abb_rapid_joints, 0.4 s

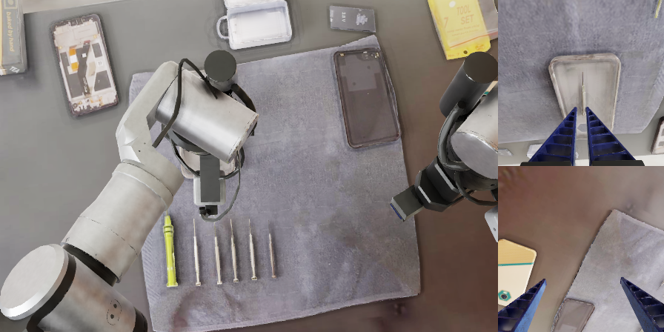R joints -41 -58 37 -100 -68 91 107, 338 -262 105, -13 1 -99, -40 91 6, 103. L joints -66 8 -42 -41 38 69 -123, 498 27 31, 18 -3 -98, 13 99 0, 14. Camera 155 20 1117, 25 -4 -97, -15 -99 0
T_ROB_R: MoveAbsJ [-41.2,-58.0,36.7,-100.4,-67.9,91.5,107.1], vmax, fine, tool0;
T_ROB_R: g_MoveTo 102.7;
T_ROB_L: MoveAbsJ [-65.9,8.2,-42.3,-41.0,37.8,69.0,-123.0], vmax, fine, tool0;
T_ROB_L: g_MoveTo 14.4;

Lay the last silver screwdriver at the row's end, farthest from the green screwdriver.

T_ROB_R: g_MoveTo 103.0;
T_ROB_L: MoveAbsJ [-68.6,4.9,-41.7,-30.2,38.8,63.9,-119.8], vmax, fine, tool0;
T_ROB_L: g_MoveTo 11.2;
